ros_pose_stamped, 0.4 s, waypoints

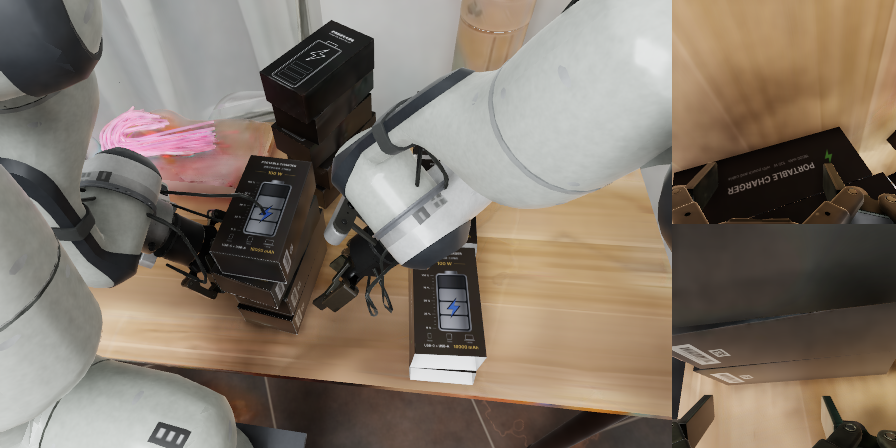R 309 182 56, -15 63 -77, 95 -12 -28, 88. L 340 335 43, 16 -61 -78, 94 -15 31, 88. Camera -47 51 780, 55 15 -82, 16 -98 -8
right_pose: {position: {x: 0.3091, y: 0.1817, z: 0.0559}, orientation: {x: -0.734, y: -0.587, z: -0.147, w: 0.309}}
right_gripper: {position: 0.0878}
left_pose: {position: {x: 0.3400, y: 0.3348, z: 0.0429}, orientation: {x: 0.746, y: 0.575, z: -0.132, w: 0.308}}
left_gripper: {position: 0.0878}

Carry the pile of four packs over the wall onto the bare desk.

right_pose: {position: {x: 0.3233, y: 0.2010, z: 0.0240}, orientation: {x: -0.733, y: -0.587, z: -0.168, w: 0.298}}
left_pose: {position: {x: 0.3439, y: 0.3218, z: 0.0261}, orientation: {x: 0.739, y: 0.579, z: -0.125, w: 0.321}}
